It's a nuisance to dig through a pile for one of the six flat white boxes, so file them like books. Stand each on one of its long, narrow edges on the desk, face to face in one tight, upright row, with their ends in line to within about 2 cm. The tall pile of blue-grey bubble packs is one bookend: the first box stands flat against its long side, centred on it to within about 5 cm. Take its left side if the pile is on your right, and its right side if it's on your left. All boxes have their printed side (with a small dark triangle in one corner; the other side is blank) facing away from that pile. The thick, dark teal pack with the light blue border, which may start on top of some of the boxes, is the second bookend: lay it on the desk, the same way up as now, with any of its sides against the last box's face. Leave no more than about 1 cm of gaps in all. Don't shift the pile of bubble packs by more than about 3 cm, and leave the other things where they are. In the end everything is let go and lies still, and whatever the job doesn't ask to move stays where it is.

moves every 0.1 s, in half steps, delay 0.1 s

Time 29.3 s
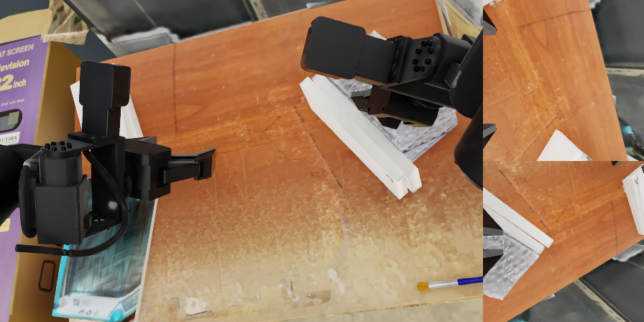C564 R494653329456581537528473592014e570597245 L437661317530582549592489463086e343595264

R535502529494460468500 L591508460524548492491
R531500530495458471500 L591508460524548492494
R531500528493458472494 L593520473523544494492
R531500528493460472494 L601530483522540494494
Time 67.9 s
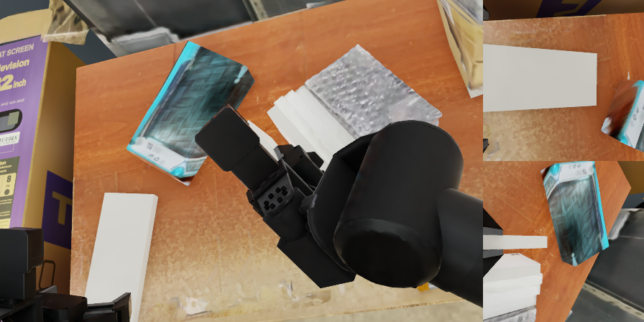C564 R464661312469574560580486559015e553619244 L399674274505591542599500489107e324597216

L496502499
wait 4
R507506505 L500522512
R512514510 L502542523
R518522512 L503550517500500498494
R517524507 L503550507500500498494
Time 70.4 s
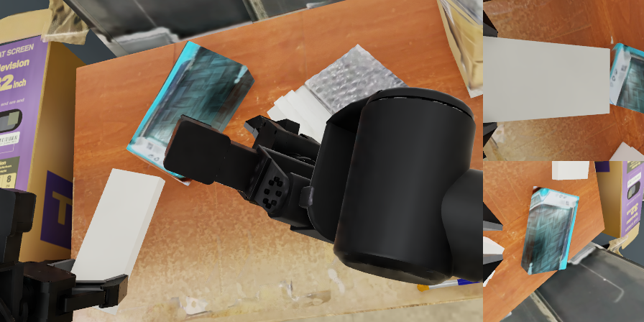C564 R459646314451564558548464580026e561607253 L406663280526592530593484468084e324594223

R477470481525454488505 L541464573493536472490
R477472481523454486500 L541464571491536472490
R477472481523454486505 L542466569491538474490e551540587
R477472483523454488500 L544466569491538474490e558528592
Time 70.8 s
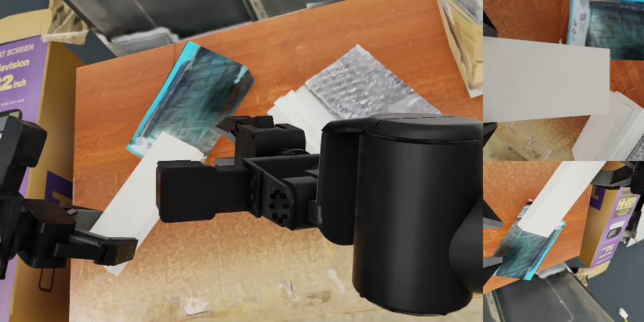C564 R454640310437560550515446583031e566596257 L416657292551585510574462445084e330600238

R479474484523456488505 L546464568489538471490
R482474486525456488500 L544466566489538473490
R482474486523456488500 L548468560489540473490
R483476491523458488500 L548468560487542473490e547448595
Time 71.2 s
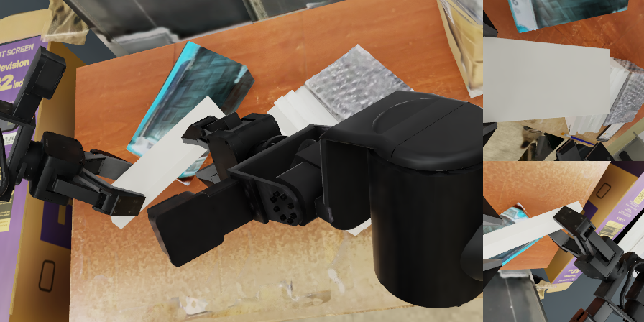C564 R448634306427558536483433572036e568589258 L425651304567573487547444432084e341602255

R485478495520466492500 L539474552490536478490e543448582
R491484496516474493500 L526482544492530486490e543460565
R496492499507488495500 L510494522497514495490
R500496502 L503500507
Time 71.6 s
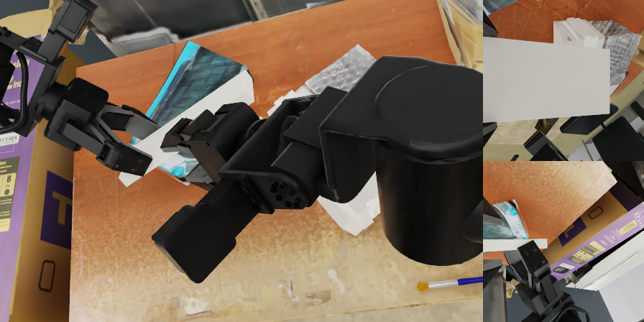C564 R446630304423558526464426557036e568587260 L432646312572561466522433429084e349595269

hold
hold
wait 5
R495514515
R490526531
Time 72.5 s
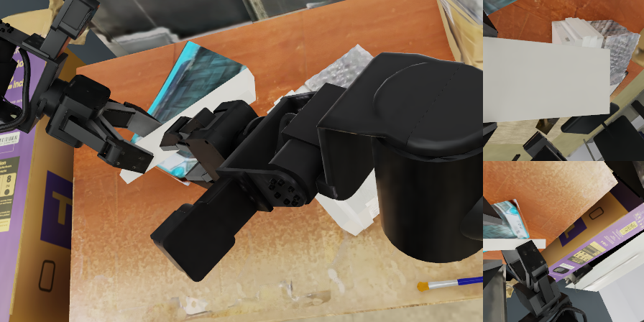C564 R445630305423559526463426557036e568587261 L432646312572561465522434429084e349595270

R492534539500502500492
R492532539502502500492
R495520524500500498486
R499510506500500498490
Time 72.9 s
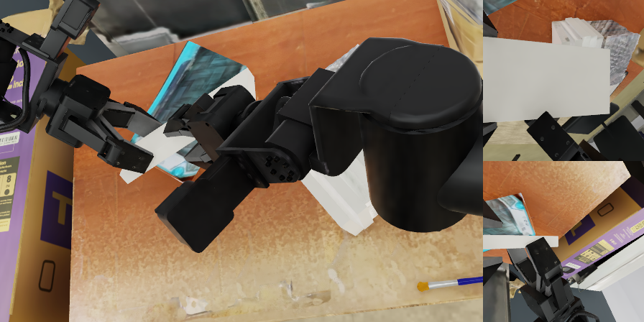C564 R443636312424559527463426556029e565590264 L432646312572561465522434429084e349595270

R500502500500500500494
hold
hold
hold
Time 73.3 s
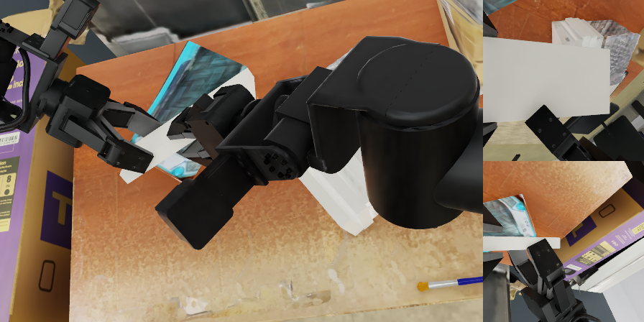C564 R443636312424559527463426557021e564590264 L432646312572561465522434429084e349595270

hold
R502502502500500500486
R502502502500500500486
R502502500500500500492
R502502500500500500493
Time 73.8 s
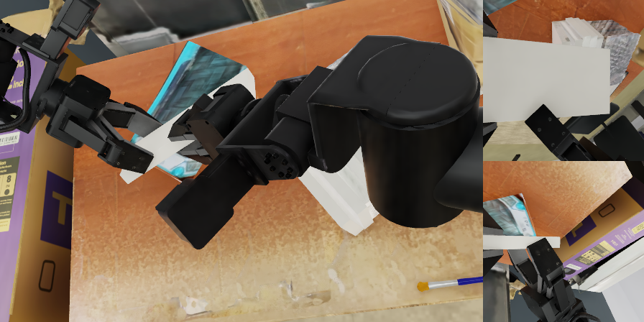C564 R443636312423559527463426556015e564590264 L432646312572561465522434429084e349595270

R500502500500500500493 L500500500500500500524
L502500500500500500524
L492490509500500500519
L484480517500500500506
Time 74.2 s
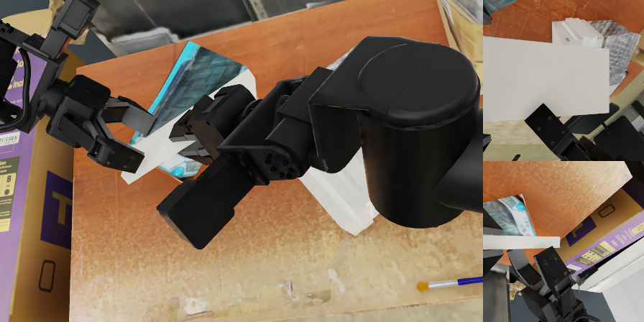C564 R443637312424559526463426557015e564591264 L432646313572560465522433429104e349594270

R499498494495512503490 L470464531
R496496487489524506490 L460454539
R492494470482534511490 L441472542507492507500
R488492465477542514490 L428496537512486514500
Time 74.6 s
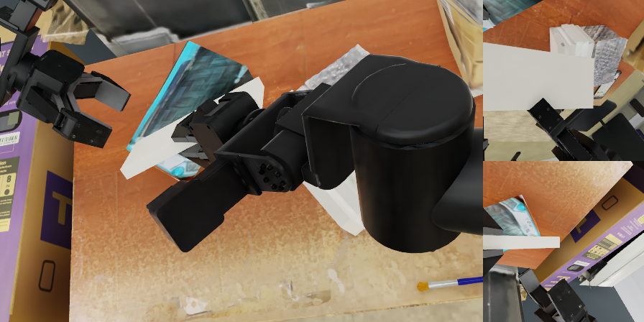C564 R444637312426559534473429565015e564593263 L425638319572561466522434428107e348589271

R486492459475542514490 L420522523513482519500
R485492461477544514490 L422536516515480519500
R483490460477544516490e434602483 L425546508514478521500
R483490460475544516490e410622469 L432550505516476521500
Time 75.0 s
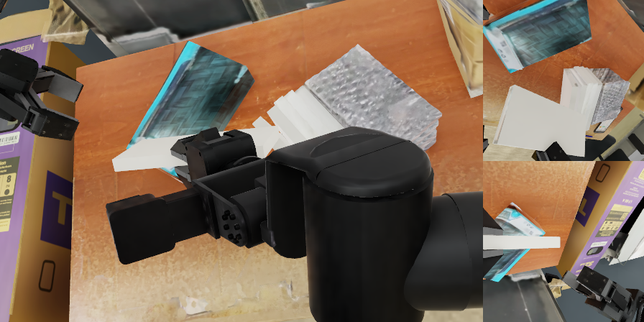C564 R443637306436560548505441580015e556605262 L409643325566573483541447426107e341588265

R489494463474544517490 L459548502516478521500
R492498468477542522490 L478552500516476523500
R494500478484526511490 L497530495508488512500
R513516486481530504490e475502524 L514530492508488512500
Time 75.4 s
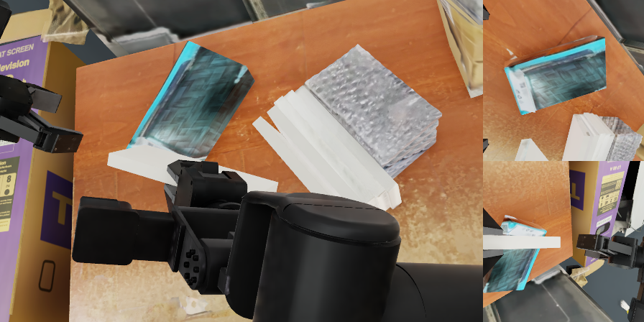C564 R441637299444561555535457583015e540625253 L401652327554584503560464429107e337592258

R533522508478548506490e475512503 L524542501517478519500
R559544511471558511490e509510465 L553552490515478519500e526554493
R581566515466566516490e543502433 L561552489514478521500e537556499
R597586523467560512490e568486421 L567550492516480521500
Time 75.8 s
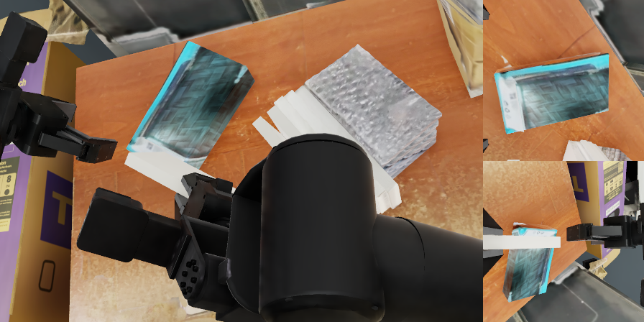C564 R449644300456566561562473573015e542626248 L407662328536590524577485438107e342602257

R588590517475540505490 L569550489515480519500
R565566512485528505490 L555540488510484512500
R551552508487522504490 L541530487505490507500e524524501
R526528503491512502490 L518516493501496504500e506504503
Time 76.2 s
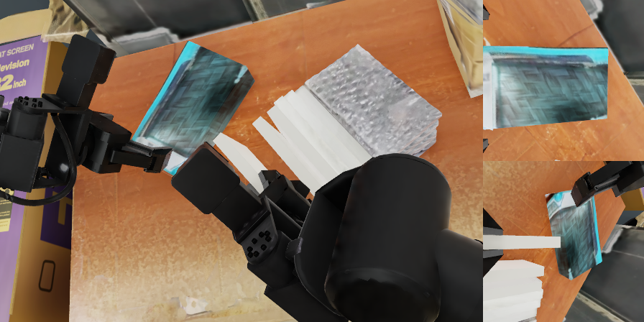C564 R462657303467572561578484561015e551623238 L417669327523591535585499447107e350612257

R510508502 L507508495
hold
hold
L501502496
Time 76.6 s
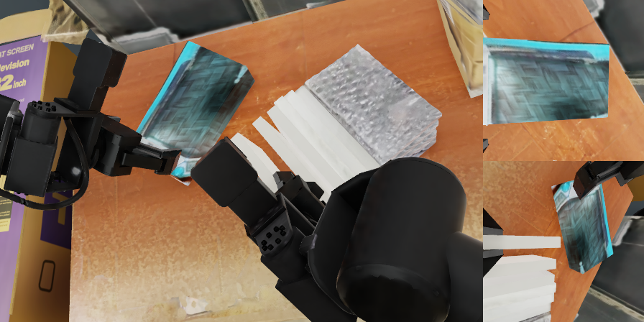C564 R464660303469574560580486558015e552622235 L419670326522591536585500448107e350612257

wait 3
R502502502
R505504505
R509506506
R509508506
R509508506
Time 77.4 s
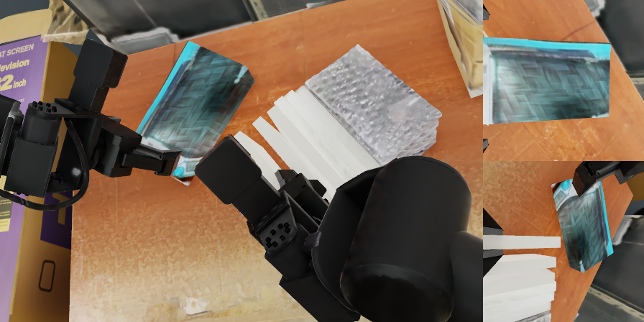C564 R465660304468573560580487558015e553622235 L419670326522591536585500447107e350612257

R509508504
R509506506
R509506506
R509506508
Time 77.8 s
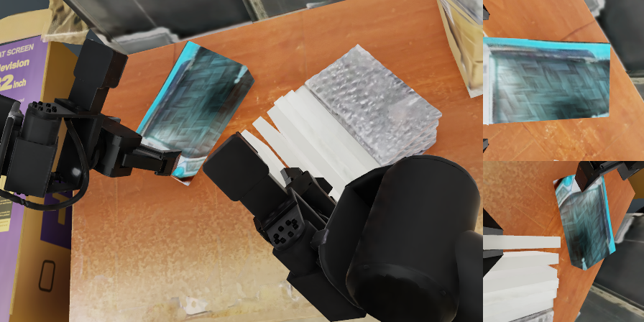C564 R466661305468574560580487558015e554621235 L419670326522591536585500447107e350612257

R509508506
R509508506
R509506506
R506508503
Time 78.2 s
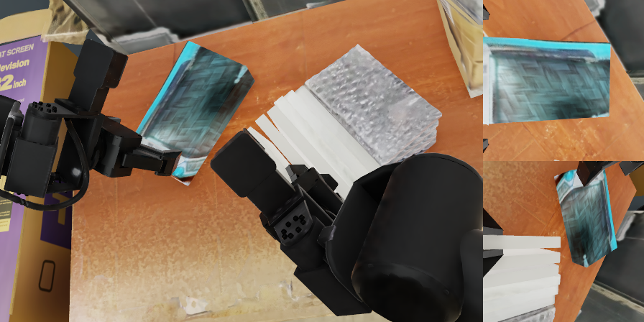C564 R468663306468574560580487558015e556620235 L419670326522591535585500447107e350612257

R504510503
R502512498
R502512498
R502514500
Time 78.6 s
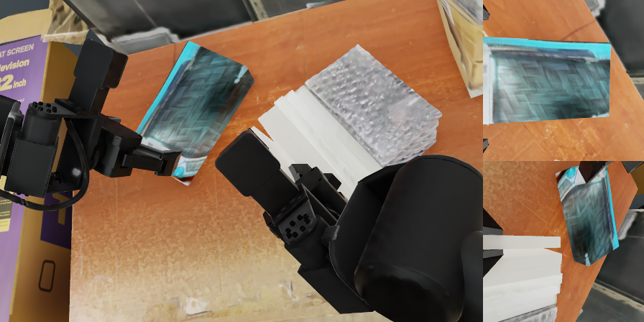C564 R468664306469573560580487558015e556619235 L419670326522591535585500447107e350612257

R500514500
R500500500500500500490
R500500500
hold
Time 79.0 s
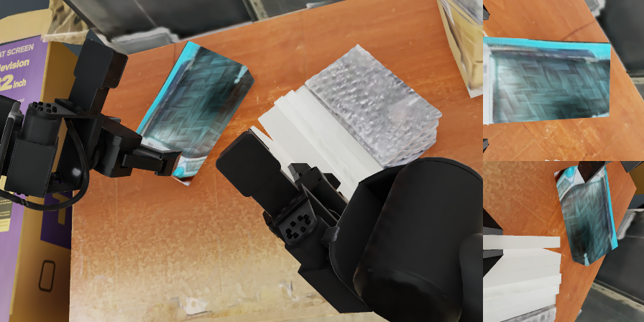C564 R468664307468573561580487558015e556619235 L419670326522591535585500447107e351612257

hold
R503502496 L505522507500498500500
R505502495499498496490 L510542512
R503502494 L509550508
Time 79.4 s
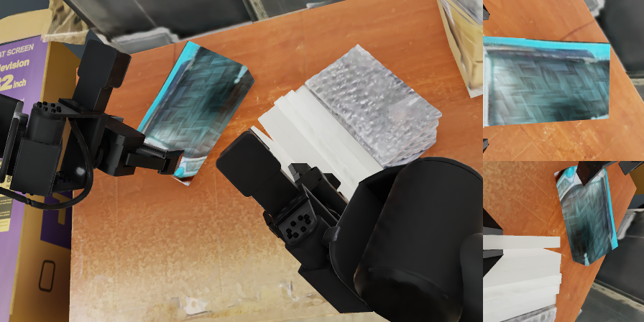C564 R468664306468573561580487558015e556619235 L419672327522591536585500448107e351613257

L505544507
R500502498500500500514 L503540505
R500502498500500500507 L503536505
L500522502
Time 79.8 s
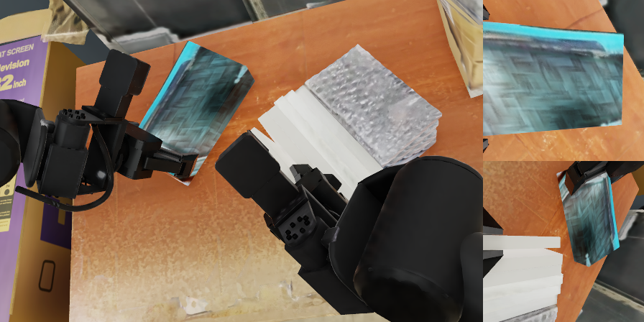C564 R468664306469573560580486558019e556619235 L421681329522591536585500448107e354615257

L498506500
R504482503 L498500502502498500480
R506464503 L497500504502498500480
R498436522 L500500502500498498485
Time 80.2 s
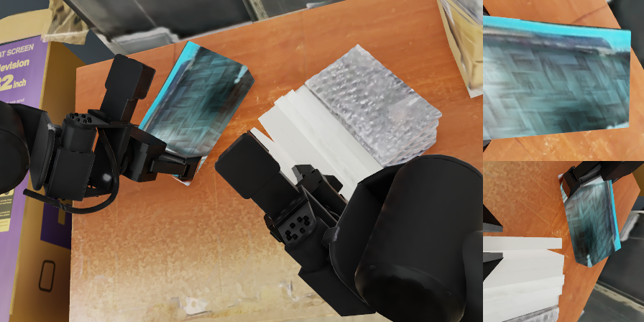C564 R469662305469574560580486559022e556619236 L421683329521591536585501448100e354615257

R489422537 L498500502500500500490
R510410553504500503513 L490480488500500500490
R539408560504502501513 L485460473500502500490
R547428554504504499515 L473466438502508500490
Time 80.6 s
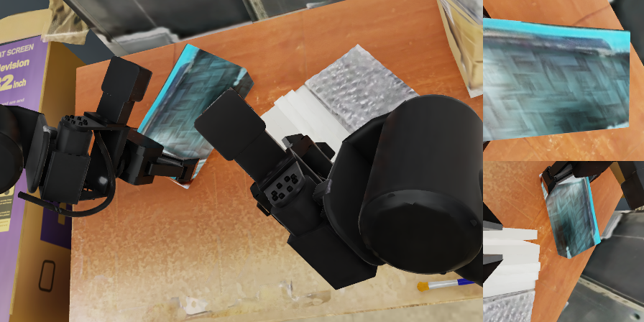C564 R471646312468575559579487559032e554618244 L419680325522591535585500448097e350614254

R533448541504502501508 L467482404502514498490
R519474520e527464519 L476498379500518500490
R506490509e522470512 L491498378500520500490
L527500381500524498490
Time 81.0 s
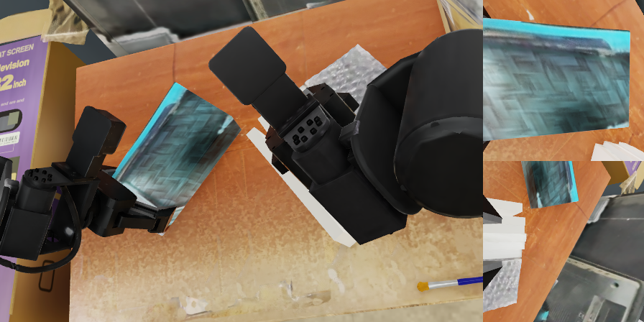C564 R476639317469574560580486558039e558613249 L415678306525591533579500439096e341612244

L554504386500526500490e497518461
L574506400500526498490e520534479
L579506415500526498490
Re509488506 L566510452500518498490
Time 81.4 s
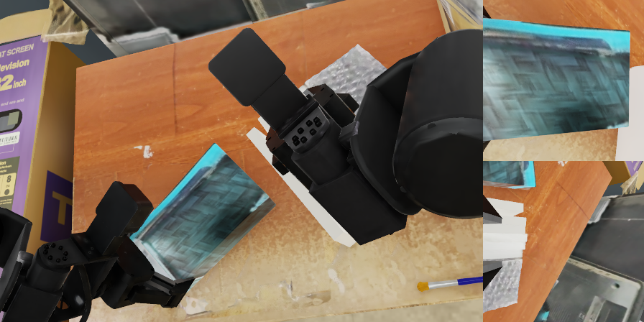C564 R476639317469574560580486558039e559611249 L427679283531591528565501424096e341615237

Re509486506 L556514482500512498490
L527510499
L510500502
L501496506
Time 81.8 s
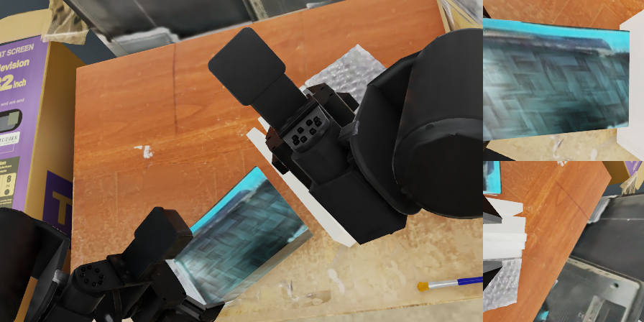C564 R476639317469574560580486558039e560610249 L434681280533591525561500421096e345619239

L501496506
L501496506
L501496506
L499498504
